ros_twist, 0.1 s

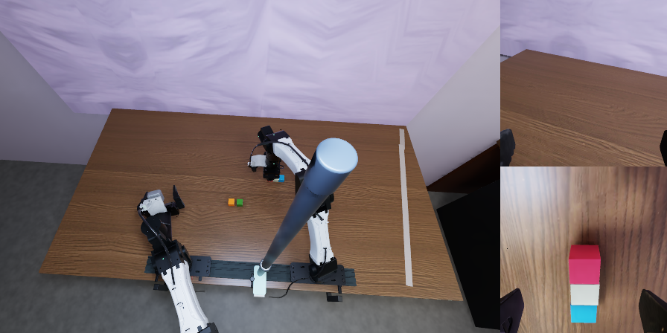R 400 -64 72, 1 0 -100, 100 2 1, 71. L 223 336 206, 95 29 -11, 29 -95 7, 96. Camera -100 18 1009, 49 1 -87, 5 -100 2

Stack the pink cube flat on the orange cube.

right_twist: {linear: {x: -0.001, y: 0.000, z: -0.003}, angular: {x: 0.00, y: 0.00, z: 0.00}}
right_gripper: {position: 0.072}
left_twist: {linear: {x: 0.000, y: 0.000, z: 0.000}, angular: {x: 0.00, y: 0.00, z: 0.00}}
left_gripper: {position: 0.096}
